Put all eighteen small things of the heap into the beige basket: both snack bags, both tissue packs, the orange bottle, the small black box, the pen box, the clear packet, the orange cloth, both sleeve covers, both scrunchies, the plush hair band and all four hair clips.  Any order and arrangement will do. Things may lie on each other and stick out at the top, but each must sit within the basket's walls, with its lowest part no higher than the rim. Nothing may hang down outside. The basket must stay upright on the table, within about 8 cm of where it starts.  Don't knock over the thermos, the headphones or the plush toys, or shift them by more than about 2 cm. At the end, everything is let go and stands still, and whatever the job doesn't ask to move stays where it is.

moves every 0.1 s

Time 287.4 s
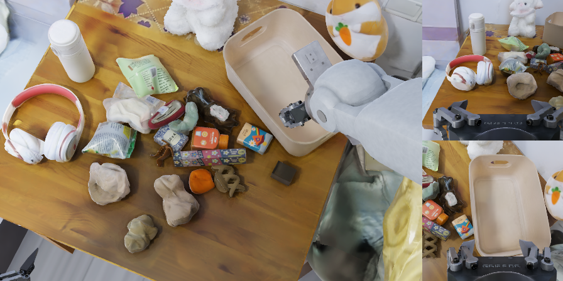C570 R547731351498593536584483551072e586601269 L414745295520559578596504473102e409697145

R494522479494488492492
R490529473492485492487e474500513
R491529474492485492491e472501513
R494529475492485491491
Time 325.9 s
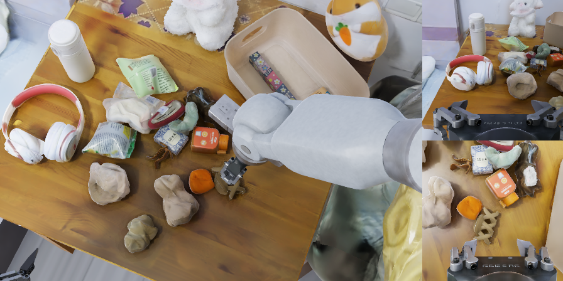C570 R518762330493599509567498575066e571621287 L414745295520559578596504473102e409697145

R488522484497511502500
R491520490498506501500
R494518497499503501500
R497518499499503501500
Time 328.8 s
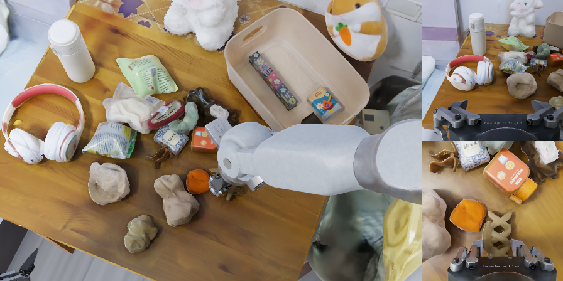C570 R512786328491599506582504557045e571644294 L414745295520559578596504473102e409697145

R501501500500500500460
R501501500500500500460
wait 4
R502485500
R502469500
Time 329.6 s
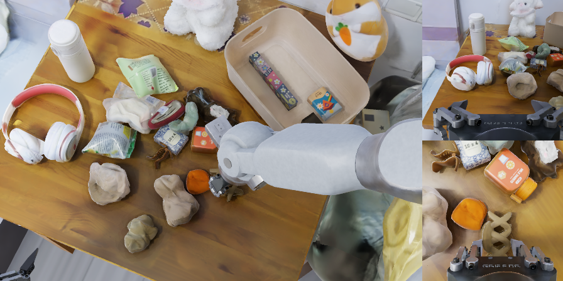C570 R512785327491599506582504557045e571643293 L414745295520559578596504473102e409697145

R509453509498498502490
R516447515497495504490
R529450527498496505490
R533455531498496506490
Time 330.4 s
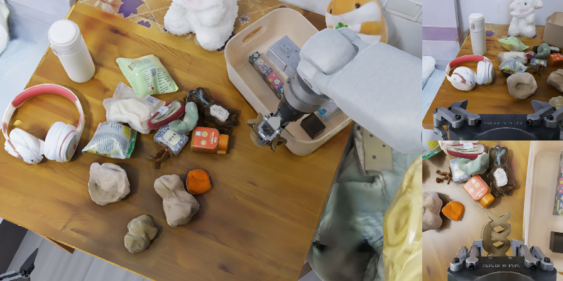C570 R533752345477597494571521568045e578622285 L414745295520559578596504473102e409697145

R532490526498498504490e493504504
R524494519e488500504
R524505519500498500490
R522515518499496503490
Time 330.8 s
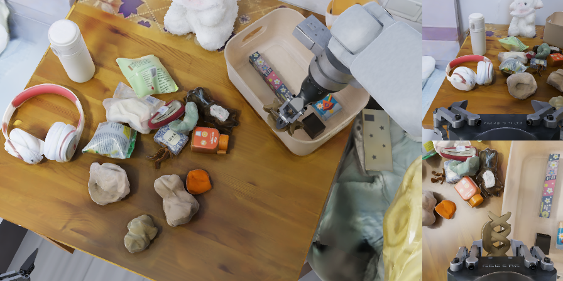C570 R542751352473596491567526570045e576625287 L414745295520559578596504473102e409697145

R529521522499497503490
R520513515
R513519510500499501490
R507529506499498502490e494531509
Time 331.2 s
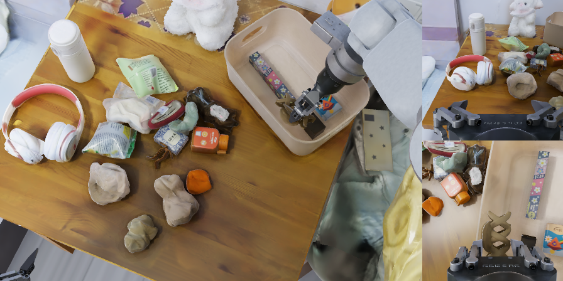C570 R548759357470595489563529572045e576637291 L414745295520559578596504473102e409697145

R509537504498498502490
R507526503
R506521504
R502519502
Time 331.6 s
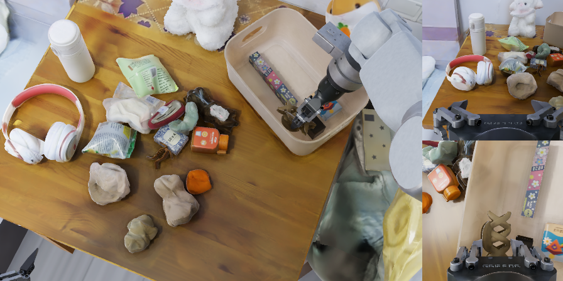C570 R550769358468594488562530572045e574648293 L414745295520559578596504473102e409697145

R500520499
R500516500
R500511501500500501490
R500509501
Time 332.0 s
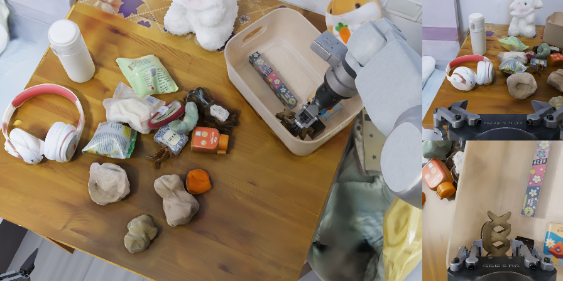C570 R550775358468594487562531572045e573653294 L414745295520559578596504473102e409697145

R501508501
R500507500
R499507500
R499507501
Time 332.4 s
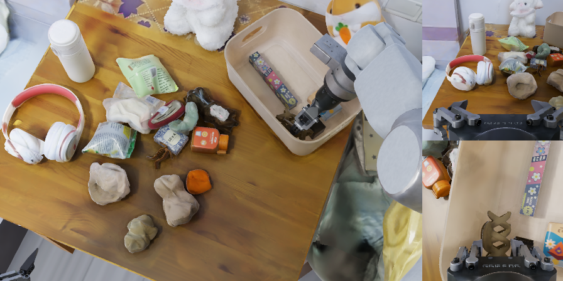C570 R551778358468594487562531572045e573656294 L414745295520559578596504473102e409697145

R500505500
R500503500
R500503499
R500503499
R500503499
R501503499
R501503499
R501503499
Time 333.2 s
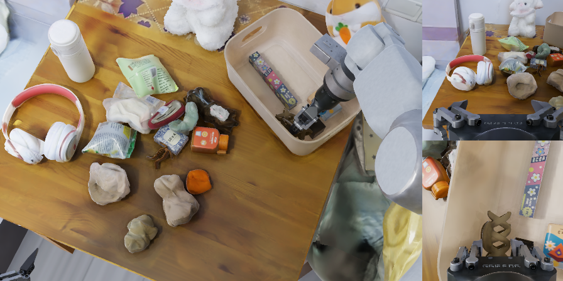C570 R550778359467594487562531572045e573657294 L414745295520559578596504473102e409697145

R501502499
R501502499500499499516
R501503499500499499516
R500502499500500500515
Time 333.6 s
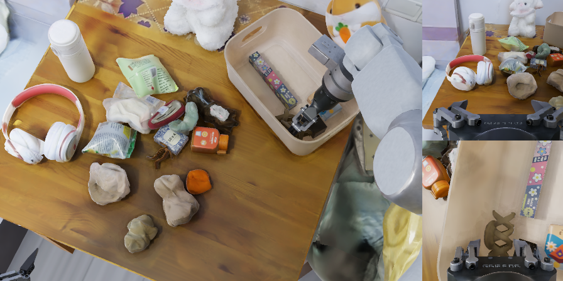C570 R550779358468594487561531573054e572658294 L414745295520559578596504473102e409697145

R502501499500500500506
R502499500
hold
hold
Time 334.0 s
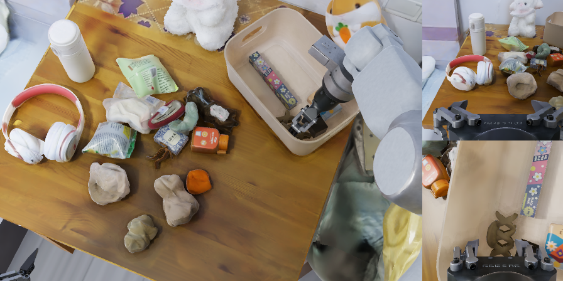C570 R550779358468594487561531573060e572658294 L414745295520559578596504473102e409697145

hold
R505486501
R509473503
R510456503502495499500
R507448500504490497500
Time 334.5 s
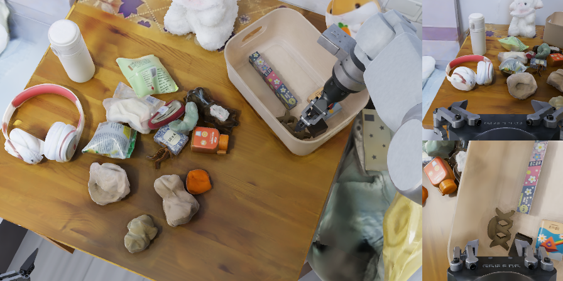C570 R554770359469594487560530575060e574650293 L414745295520559578596504473102e409697145

R488451490506486497500
R473460481507484497500
R463477473504484497505
R461487475503485497505
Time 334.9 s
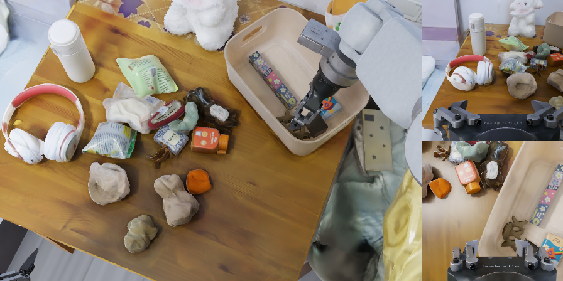C570 R548754355477597491545519587061e573628289 L414745295520559578596504473102e409697145

R468494480502487497500e499485495
R470497481503487497505e503489495
R465498482504487499500
R469499482502489499500
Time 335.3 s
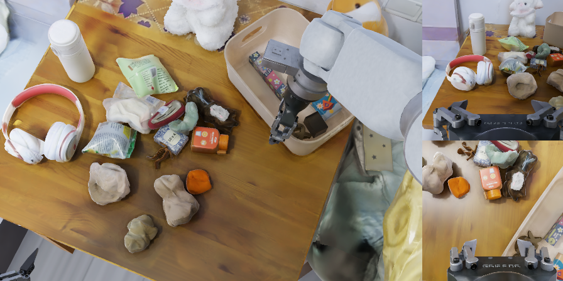C570 R536753348483598492529513595067e571622288 L414745295520559578596504473102e409697145

R469500482502488498500
R469502482503486497500e495497500
R470502482503488497500e500501500
R468504482502489499507
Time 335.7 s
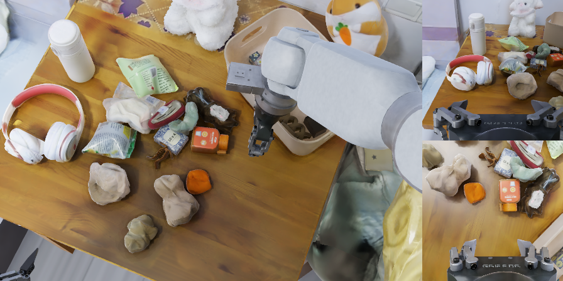C570 R525753342489599494513508599067e568620287 L414745295520559578596504473102e409697145

R468507481502487498507
R469506483502488498505
R470508482502488498500e495508504
R471512483503487498500e497512506
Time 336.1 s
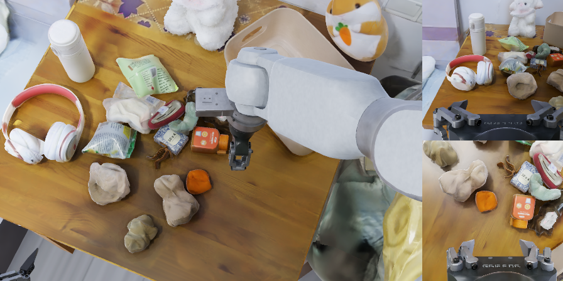C570 R514756336494600497495503600074e563621289 L414745295520559578596504473102e409697145

R467514480502488500500
R472520482502489498500
R475526484501488497500
R477528484500489497500e489528510
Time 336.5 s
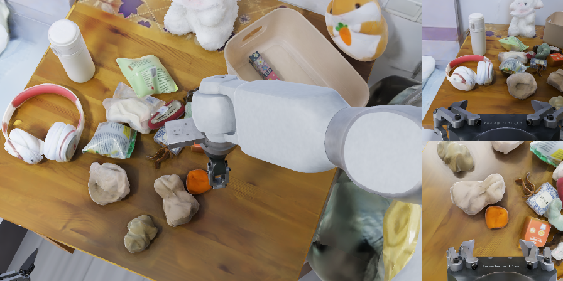C570 R505764331498600499478501598074e558627291 L414745295520559578596504473102e409697145

R484518490500493498500e500524508
R490516494499497499500
R495517499
R497518499500499499500
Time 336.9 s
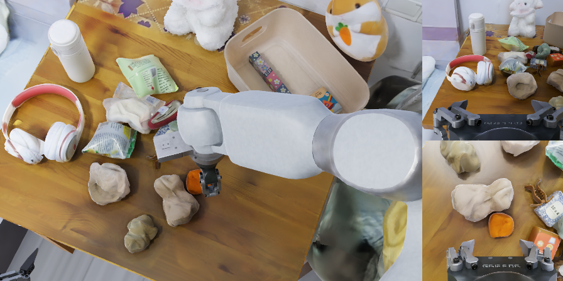C570 R502771329500600498474502597074e557635294 L414745295520559578596504473102e409697145

R496515498500498499500
R495511498499498499500
R495509498
R496508499500499499500
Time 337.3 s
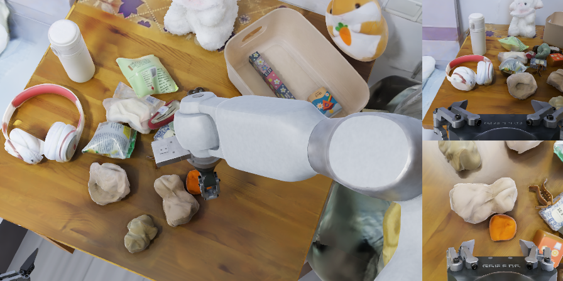C570 R502775329502600498472503596074e557640295 L414745295520559578596504473102e409697145

R497508499
R495508497
R496508498
R496505499
